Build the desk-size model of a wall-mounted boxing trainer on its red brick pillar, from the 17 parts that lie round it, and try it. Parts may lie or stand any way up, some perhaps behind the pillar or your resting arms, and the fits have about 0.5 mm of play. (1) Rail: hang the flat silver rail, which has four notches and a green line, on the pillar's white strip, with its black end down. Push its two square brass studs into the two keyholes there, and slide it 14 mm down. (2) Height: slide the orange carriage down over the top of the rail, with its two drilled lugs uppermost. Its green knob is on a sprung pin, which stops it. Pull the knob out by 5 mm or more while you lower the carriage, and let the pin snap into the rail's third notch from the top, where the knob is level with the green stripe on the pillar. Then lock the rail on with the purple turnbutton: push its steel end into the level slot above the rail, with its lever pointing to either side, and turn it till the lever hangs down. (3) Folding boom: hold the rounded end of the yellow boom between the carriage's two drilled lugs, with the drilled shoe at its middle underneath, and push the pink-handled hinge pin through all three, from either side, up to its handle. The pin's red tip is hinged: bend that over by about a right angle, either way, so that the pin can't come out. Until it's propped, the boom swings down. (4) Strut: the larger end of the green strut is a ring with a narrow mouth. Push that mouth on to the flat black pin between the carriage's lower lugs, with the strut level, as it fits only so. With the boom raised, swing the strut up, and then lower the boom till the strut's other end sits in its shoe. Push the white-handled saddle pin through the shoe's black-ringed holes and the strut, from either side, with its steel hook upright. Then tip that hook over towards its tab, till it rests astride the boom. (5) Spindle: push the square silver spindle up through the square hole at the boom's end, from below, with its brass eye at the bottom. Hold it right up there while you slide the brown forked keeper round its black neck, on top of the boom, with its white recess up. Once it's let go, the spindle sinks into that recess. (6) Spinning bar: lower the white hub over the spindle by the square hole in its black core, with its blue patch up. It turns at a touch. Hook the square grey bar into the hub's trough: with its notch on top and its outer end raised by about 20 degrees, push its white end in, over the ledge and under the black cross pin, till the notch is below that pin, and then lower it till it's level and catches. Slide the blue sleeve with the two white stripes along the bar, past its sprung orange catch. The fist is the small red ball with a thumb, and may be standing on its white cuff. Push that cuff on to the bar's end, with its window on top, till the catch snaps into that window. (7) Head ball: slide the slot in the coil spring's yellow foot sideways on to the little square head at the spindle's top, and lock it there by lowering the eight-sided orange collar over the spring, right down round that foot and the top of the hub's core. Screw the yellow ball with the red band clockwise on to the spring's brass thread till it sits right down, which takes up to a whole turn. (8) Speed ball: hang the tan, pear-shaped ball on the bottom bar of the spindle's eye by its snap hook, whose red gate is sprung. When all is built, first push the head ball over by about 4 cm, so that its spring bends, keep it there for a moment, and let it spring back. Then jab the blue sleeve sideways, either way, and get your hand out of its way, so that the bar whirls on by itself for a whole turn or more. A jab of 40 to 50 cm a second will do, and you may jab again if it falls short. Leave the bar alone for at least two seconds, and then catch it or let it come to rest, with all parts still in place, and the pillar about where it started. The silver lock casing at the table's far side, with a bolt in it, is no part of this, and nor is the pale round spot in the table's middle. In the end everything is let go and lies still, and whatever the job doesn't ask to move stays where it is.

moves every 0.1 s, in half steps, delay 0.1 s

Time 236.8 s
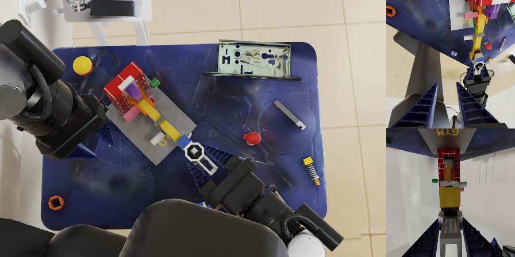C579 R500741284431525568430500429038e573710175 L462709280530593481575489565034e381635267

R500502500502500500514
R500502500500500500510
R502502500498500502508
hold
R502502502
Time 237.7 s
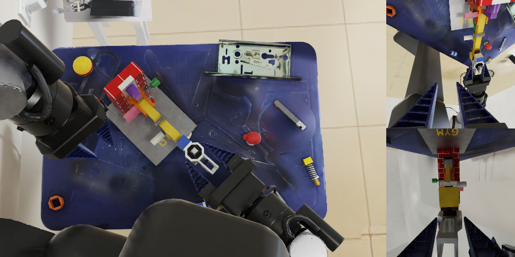C579 R501741283430525568430499428047e573709174 L462709280530593481575489565034e381635267

R544480457499500496500
R530486471
R532484478490500490500
R545478471479500480500
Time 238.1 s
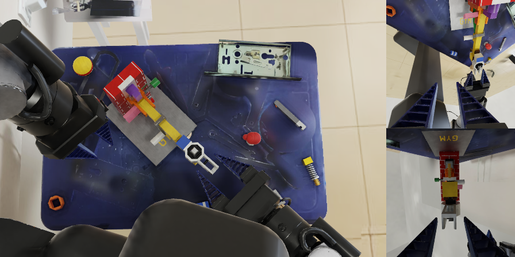C579 R508739277432529567430499429047e578703168 L462709280530593481575489565034e381635267

R547478479480496474500
R549488489479496472500
R563504506479498470500
R566514518479498472500
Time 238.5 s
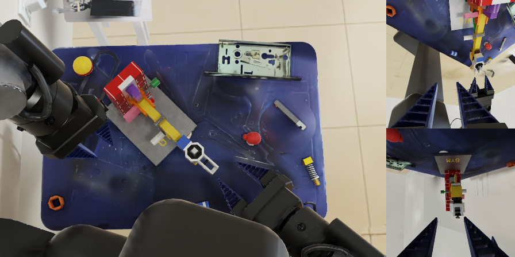C579 R519738273439552559430499429047e592692171 L462709280530593481575489565034e381635267

R561524525480498476500
R559526532483498477500
R545524525486500483500
R543524527488500484500
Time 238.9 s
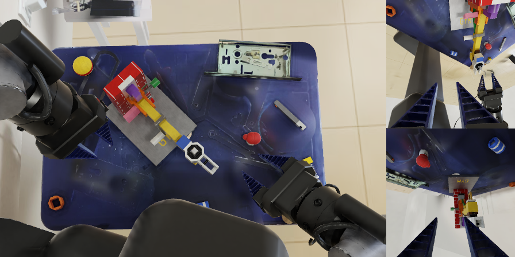C579 R531743278449570550430500428047e597692180 L462709280530593481575489565034e381635267

R549534528484498483500
R547534528484498483500
R544536531486500485500e502512555
R543540533486500485500
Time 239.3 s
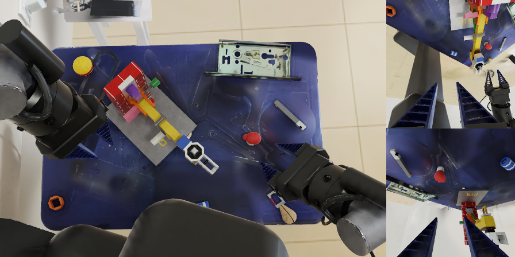C579 R541750283458580542430500428047e600692192 L462709280530593481575489565034e381635267

R543542535484500485500
R541542538486498485500
R541542538487498487500
R539544538487500489500
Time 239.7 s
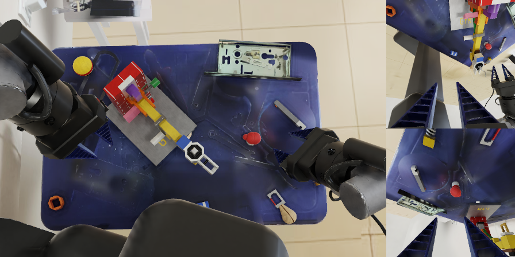C579 R550759291467589533430501428047e599695204 L462709280530593481575489565034e381635267

R538544539489500488500
R536546539489498488500
R533542536490500490500
R521526522492500494500
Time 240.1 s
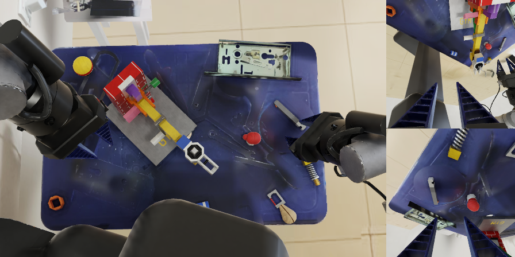C579 R558768299475593526430501428047e597696215 L462709280530593481575489565034e381635267

R516522517495500495500
R514522517495500497500
R512522516495498497500
R509518514495498497500
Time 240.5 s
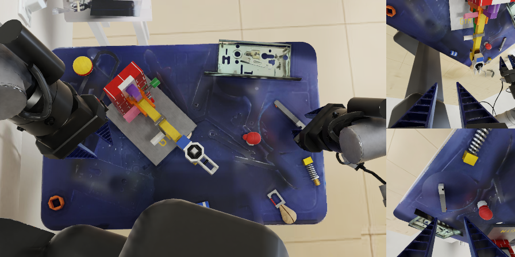C579 R562773304478595522430501428047e594696222 L462709280530593481575489565034e381635267

R507514511
R506510509498500498500
R506510507498500498500
R504510507498498498500
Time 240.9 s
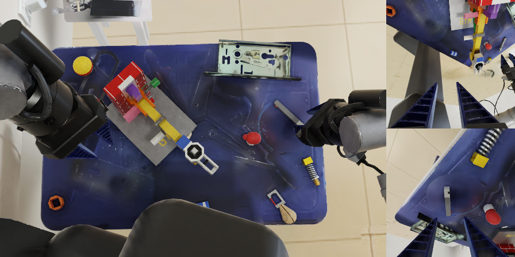C579 R564775306480596520430501428047e592697226 L462709280530593481575489565034e381635267

R506510507497498497500
R504508507
R500506502
hold
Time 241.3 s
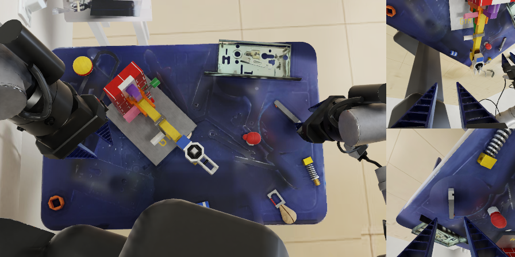C579 R566777308482596519431501428047e591697228 L462709280530593481575489565034e381635267

hold
hold
hold
hold
hold
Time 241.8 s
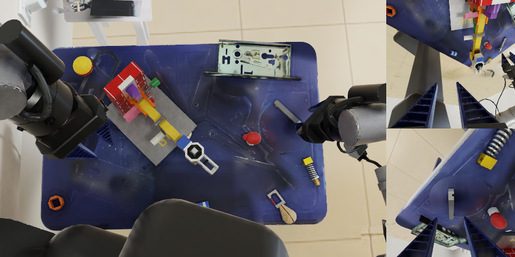C579 R565777308482596519431501428047e591697228 L462709280530593481575489565034e381635267

R497514503498502500483
R495530503498502500483
R495536503498500500491
R497534505
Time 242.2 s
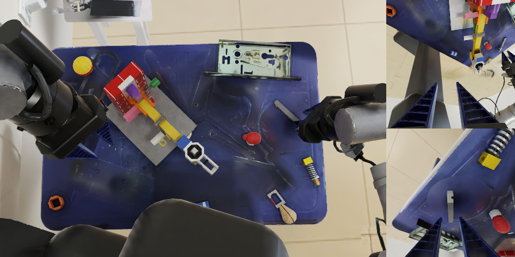C579 R564781308481596518431500428032e589698229 L462709280530593481575489565034e381635267

R497526505
R497522503500502498500
R498512502
R498510502
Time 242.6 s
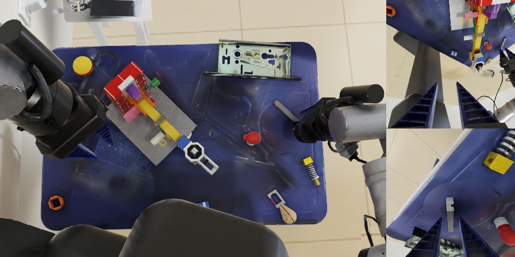C579 R563787309482597518430500428031e586700231 L462709280530593481575489565034e381635267

R499510504
R498514502
R499512504
R499512504
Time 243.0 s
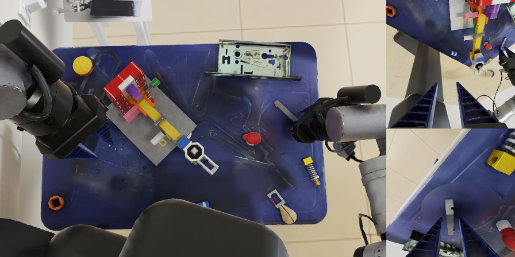C579 R563789309482597518430500429031e585700232 L462709280530593481575489565034e381635267

R499508504
R500504502
hold
hold
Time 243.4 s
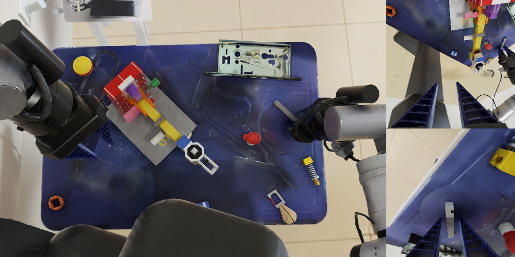C579 R563791310482597518430500429031e584701233 L462709280530593481575489565034e381635267

hold
R502500500500500500470
R500500500500500500470
R500500500500500500485
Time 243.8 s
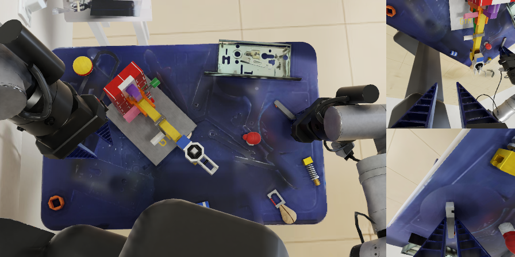C579 R563791310482597518430500429014e584701233 L462709280530593481575489565034e381635267

R500500500500500500490
R500500500500500500490
R500500500500500500490
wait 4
R500486500 L521502493498494500494
R500470500 L540504487494486499494
R501456496505502503490 L558506483493484495500
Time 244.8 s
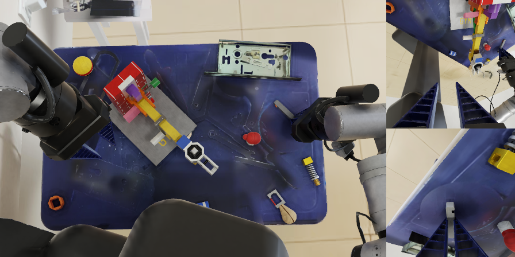C579 R563789310482597517430500429012e585700232 L465710279531593481572490568031e382637269

R502448489507506505490 L566510485492480494500
R502446483508508506490 L570512484490480494500
R500466492505502505490 L541508491495490495500
R500468484508506506490 L542508495496490493500
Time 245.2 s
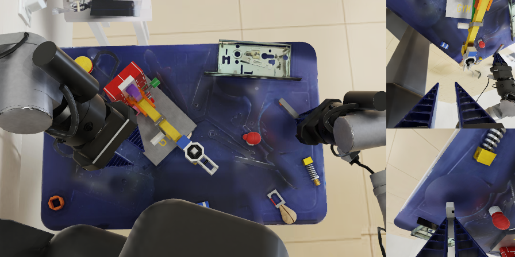C579 R563779308480595522427501431012e591699225 L477712276537591481561492579029e386646277

R501456475513516513490 L559512497494480491500
R502454471515516513490 L566512491491482490500
R500456471514516515490 L565514495491482490500
R500456471514516517490 L569514497491478488500
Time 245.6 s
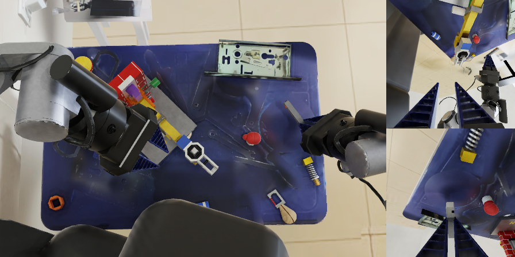C579 R563771303475591533420500439012e595698213 L489714276545588482549492587029e390652282

R502466475511514514490 L557510497493482489500
R499468476512516516490e497504433 L556508495491482490500e524544517
R498462474513520522490e493504424 L567508497489476488500e529552520
R499472478510516516490 L550506495491482490500
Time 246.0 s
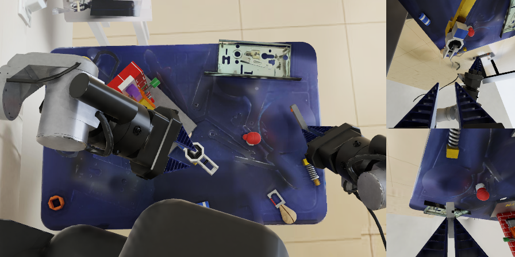C579 R563763298468584545414494449012e597698199 L502716277555582486533494594029e396660286

R501474479509516514490 L550506493491482490500
R499466476513520522490 L565506497489476488500
R501478479507514515490 L543504492490486492500
R501478479507516515490 L542502495490482492500
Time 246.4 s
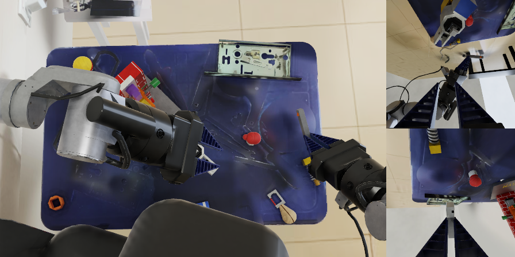C579 R563758293464575555409486460012e595697185 L514717277563577490518499598029e402669289

R497466478512522524490 L562504500487472489500
R495468470511524528490 L568504491483472488500e547574500
R496466472512524526490 L562506494483470488500e550578493
R496468472512524526490 L560502494483470488500
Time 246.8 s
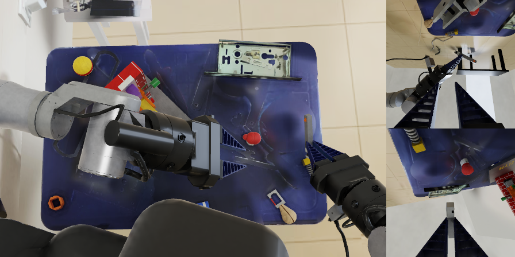C579 R562751289461564566408473473012e590697173 L526718277570571497497508600029e410679290

R494470473511524528490 L557506491481470490500
R494472475511524528490 L554508492484470491500
R492472475511524528490 L549510491484470491500
R490472476511524528490 L547512491482470492500
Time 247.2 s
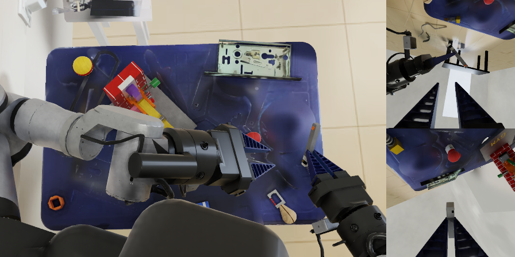C579 R560745283462550578412455486012e579697161 L538719277576565506474521594029e422694286

R488472476512524526490 L545514490482470494500e567584435
R484472477513524528490 L525510492489482498500e544566443
R483474479511524528490 L507504494494494499500
R481476482510520526490
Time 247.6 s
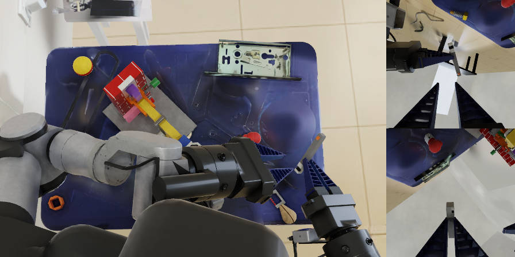C579 R557739279468535588421438496012e563698153 L545721275576563513460531586029e432706277

R480480484509516523490
R483486488508514519490 Le503518479
R484488491507512515490 Le505520476
R486492493505508511490
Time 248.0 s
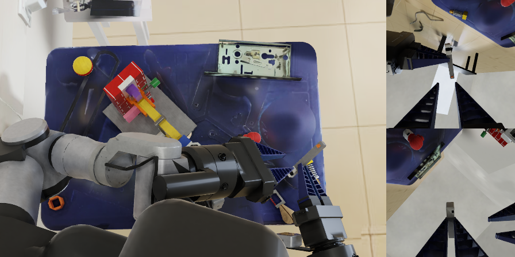C579 R553735276474524594431427500012e548699150 L545721275576563513460531586029e433708275

R488492492504506509490e484492491
R490492494504506507490e492490492
R488496494502504508490
R491492496504506507490 Le502512483
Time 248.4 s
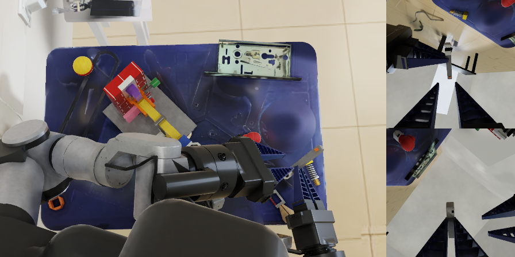C579 R551734275478520595436423501012e543698148 L545721275576563513460531586029e433709275

R491492496504506507490 Le502512483
R493494497503502505490e499494494
R498496498e511496495
hold
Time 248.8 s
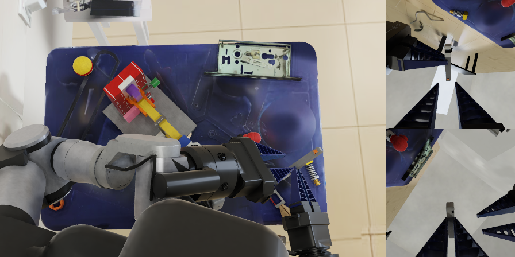C579 R550733274480516597439420501012e540697148 L545721275576563513460531586029e433710273

hold
hold
hold
hold
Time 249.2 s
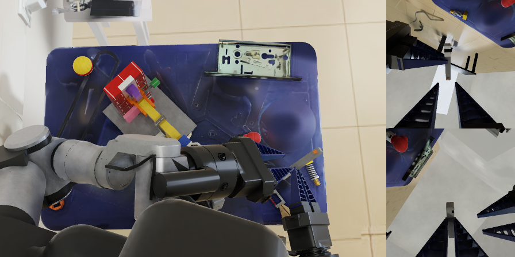C579 R550733274480516596439420501012e540697148 L545721275576563513460531586029e434710273

L511508504
L524516507502502500500
L530522505
L528522506
L523520503
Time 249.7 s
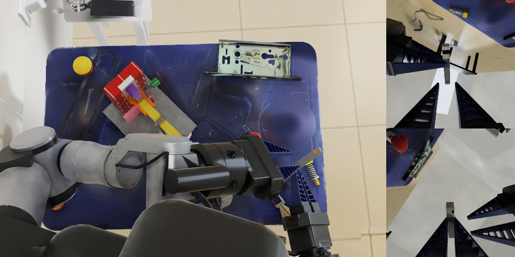C579 R550733274479516596439420501012e540697148 L550724277577563513460530587029e436711272

L517514502500500502500
L510508500
L508506500
L510508500
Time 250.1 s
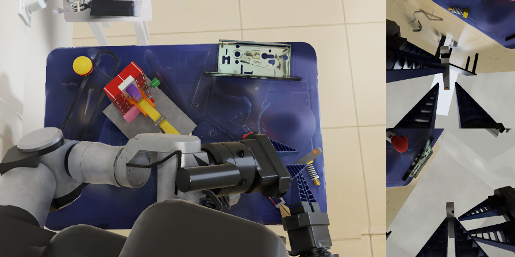C579 R550733274479516596439420501012e540697148 L553727278576564513460530587029e438711272

L510508500
L510508500e505490513
L510506500e506490515
L508508500
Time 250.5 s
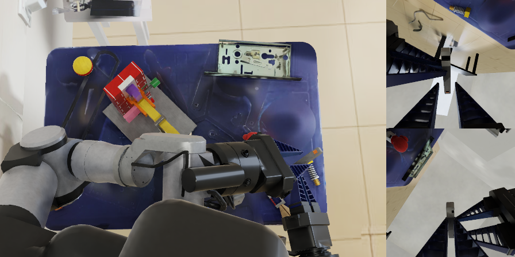C579 R550733274479516596439420501012e540697148 L555728278576563513460530587029e439710273

L506506501
L503502497
hold
hold
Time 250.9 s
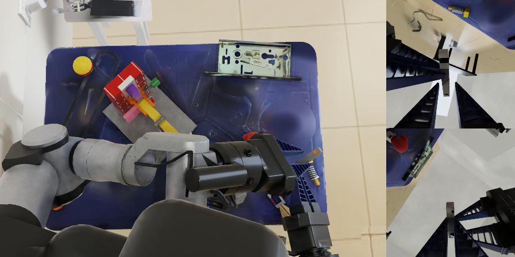C579 R550733274479516596439420501012e540697148 L556729278576564513460530587029e440710273

hold
L502500498500502500471
L502498498500502500471
L500500500500500500486
L498500500500500500490
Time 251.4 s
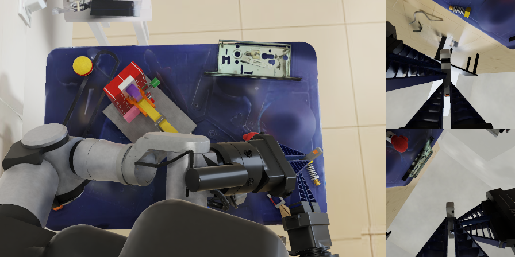C579 R550733274479516596439420501012e540697148 L556729278576564513461530587011e440710273

L498500500500500500490
L500500500500500500490
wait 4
R500500500500500500514
R500500500500500500514
R500500500500500500510
hold
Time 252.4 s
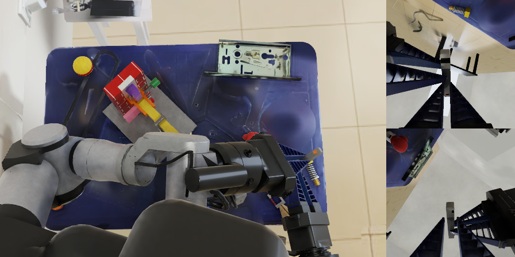C579 R550733274479516596440420500024e540697148 L556729278576564513461530587011e440710273

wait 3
R500500492
R502498483
R511494460500498498500
R518490443501494494500e512462471
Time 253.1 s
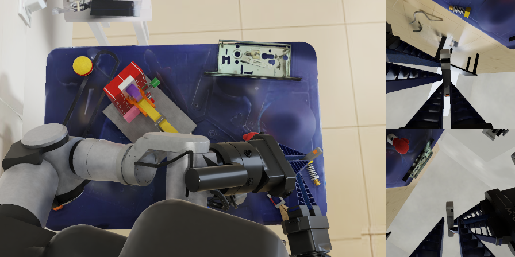C579 R550733271478516596439421500024e540696147 L556729278576564513461530587011e440710273

R515498466501482487500e550482485 L496496499
R505508495502472483500 L492492500
R504504509506470480500 L480492494503508503490
R506504509503470479500 L473492490506516507490
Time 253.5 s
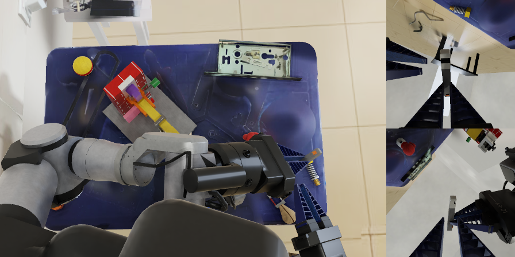C579 R551732266466517592433427489024e550693145 L555728277576564512462530588011e439709274

R506504509503468479500 L473494488510526508490
R506502509503468479500 L472498486512532509490
R507502511503470479500 L473500488512532509490
R505500511504470481500 L474500485512532509490
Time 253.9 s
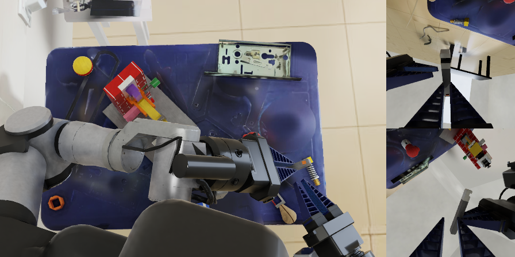C579 R552733268448522582427438470024e565695151 L549728273573569500479522595011e434703281

R507500511503470479500 L472500486512534508490
R507500511505470478500 L472502486512534508490
R507500511505472478500 L473504488512532506490e487478515
R507502511503472477500 L474504483509534504490e490482510
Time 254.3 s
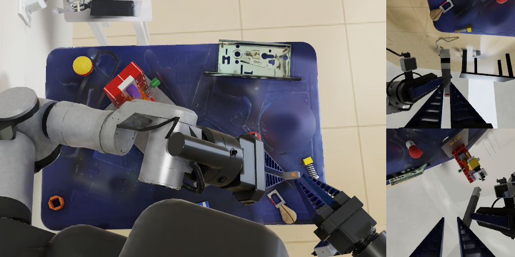C579 R552733270434529570428450452024e579695159 L543728269567573488504513599011e431696287

R505500511505472476500 L472504486507534505490
R503502512505472476500 L475502487509534504490
R502504510502472475500 L475502487509534502490
R505504511504472474500 L472504486509536502490
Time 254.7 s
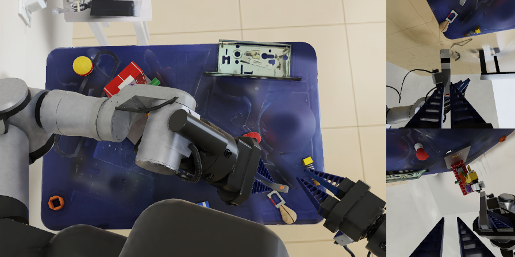C579 R553734272427540556432465436024e590693169 L538729264560576475530507595011e429692290

R505506513504474474500 L472504486506534501490
R505508513504476474500 L472504484506534499490e500498502
R502504508503486485500 L472506486506534499490e502500500
L476502485504532499490
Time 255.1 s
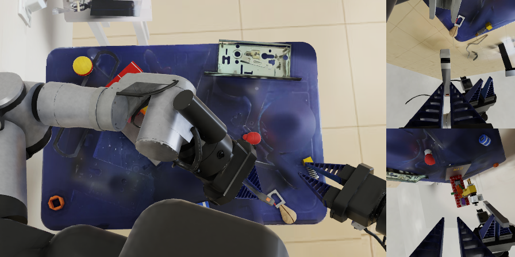C579 R554735274427551544439479424024e597691177 L532730260552577464555502583011e429689291

L486500493502520500490
L488504503500510500490
L487506507500506500490
L486506509502504500490
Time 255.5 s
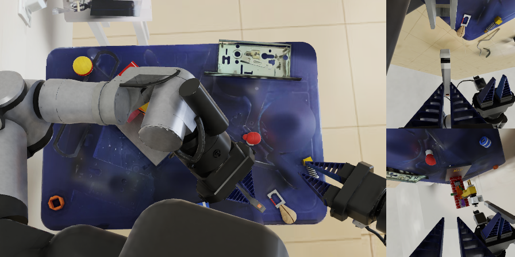C579 R554735274427552544439480423024e598690178 L528730259547577457566501575012e429689291

L487504507502504500490
L487504505500504500490
L489506505500504500490
L489506507500504500490
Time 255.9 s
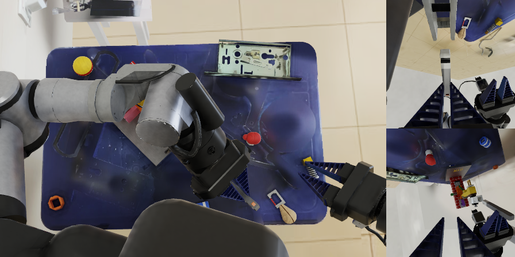C579 R554735274427552544439480423024e598690178 L526731260546577456569500572012e427689291

L491504506
L495502505
hold
hold
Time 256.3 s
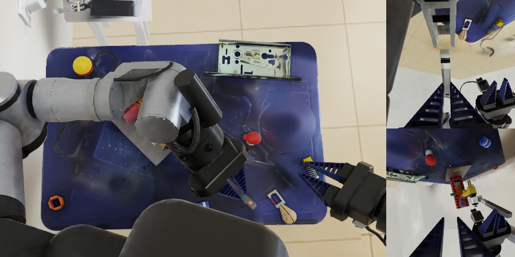C579 R554736274427552544439479423024e598690178 L525732260546577456570500571012e427689291

hold
L497498503
L497498505502496498490
L495498507
L494500508502496498490
L497500507
